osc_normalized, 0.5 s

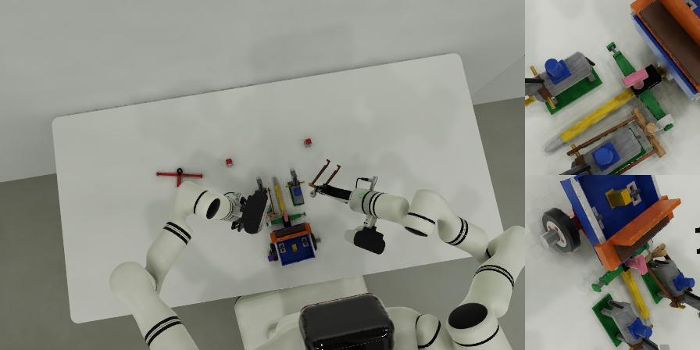R 343 -96 158, 38 45 -81, 44 68 59, 8. L 333 105 81, -8 -27 -96, -84 54 -8, 22. Camera 222 81 1385, 16 -3 -99, -25 -97 -1

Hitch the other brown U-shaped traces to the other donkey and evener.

[-0.092, 0.130, -0.176, -0.485, -0.082, 0.281, 1.00, 0.000, 0.000, 0.000, 0.000, 0.000, 0.000, 0.26]
